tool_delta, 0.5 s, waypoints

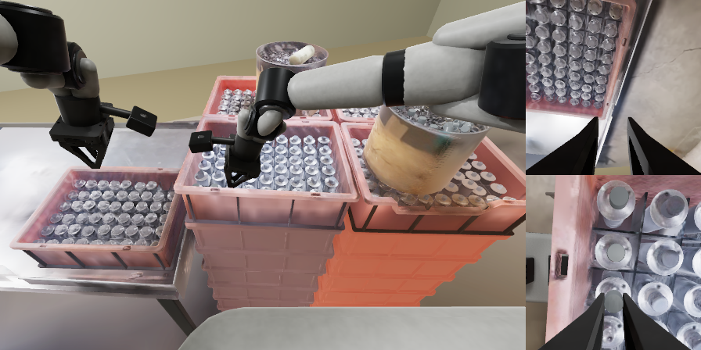R -69 428 398, -36 93 -3, -6 0 100, 15. L -309 322 358, -21 98 -5, 18 -1 -98, 23. Base. Camera 1432, 0 71 70, 100 0 0

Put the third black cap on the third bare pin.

R497501506500500500494 L500500500500500500499 B500500500
